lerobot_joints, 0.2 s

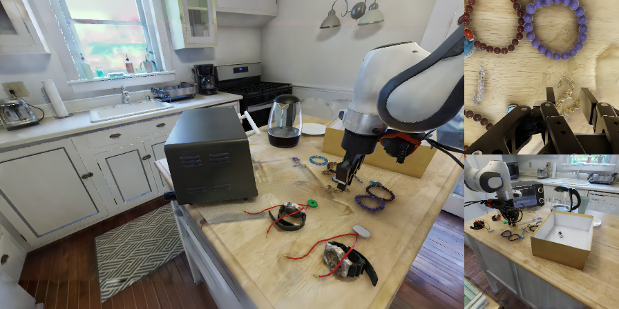R joints -14 5 8 -149 -4 156 -3, 449 -46 41, 4 -1 -100, -1 100 -1, 33. Camera 302 467 382, 71 -53 -47, -63 -78 -6
{"j1.pos": -14.4, "j2.pos": 5.2, "j3.pos": 8.1, "j4.pos": -149.1, "j5.pos": -4.0, "j6.pos": 156.0, "j7.pos": -2.8, "grip.pos": 37}

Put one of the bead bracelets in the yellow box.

{"j1.pos": -13.4, "j2.pos": -9.0, "j3.pos": 8.8, "j4.pos": -160.6, "j5.pos": 2.3, "j6.pos": 159.4, "j7.pos": -6.8, "grip.pos": 36}
